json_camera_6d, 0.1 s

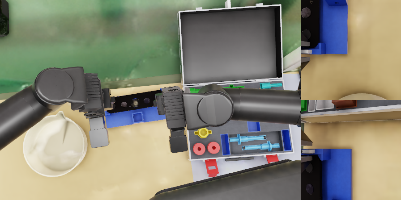R 51 -9 864, -5 -15 99, -99 16 -2, 17. L -146 18 864, 0 15 99, -99 16 -2, 17. Camera 904, 0 -15 -99
{"right": {"position": [0.051, -0.009, 0.864], "rotation": [0.150, 0.976, 0.160, -0.988, 0.155, -0.022], "gripper": 0.017}, "left": {"position": [-0.146, 0.018, 0.864], "rotation": [0.164, 0.975, -0.150, -0.987, 0.162, -0.020], "gripper": 0.017}}

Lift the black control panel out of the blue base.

{"right": {"position": [0.052, -0.010, 0.862], "rotation": [0.149, 0.976, 0.162, -0.988, 0.155, -0.023], "gripper": 0.018}, "left": {"position": [-0.146, 0.018, 0.864], "rotation": [0.164, 0.975, -0.148, -0.987, 0.162, -0.020], "gripper": 0.018}}
